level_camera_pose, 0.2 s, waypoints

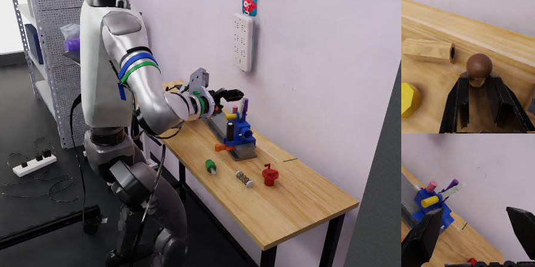R 79 385 876, 71 18 68, 61 -63 -48, 78. L -16 570 1214, 47 50 73, 84 0 -54, 18. Camera 585, 0 48 88, 100 0 0
R520596469571518568561437452078 L496643554547550573584500446018

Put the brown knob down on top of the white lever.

R520596469571517568561437452079 L496642553547550573584500446000
